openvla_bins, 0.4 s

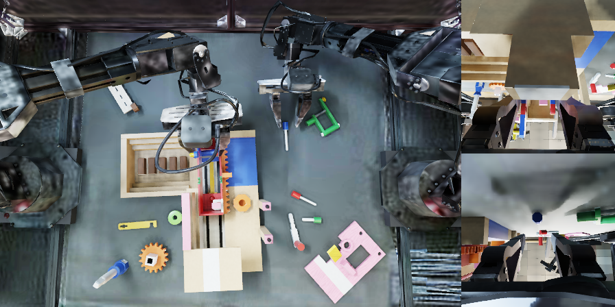R 143 -84 669, 3 92 39, 100 -3 0, 36. L -50 -2 579, 3 78 63, 100 -6 2, 44. Camera 699, 0 -12 -99

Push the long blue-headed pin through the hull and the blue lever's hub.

128 128 128 128 128 128 149 127 128 130 128 128 128 0
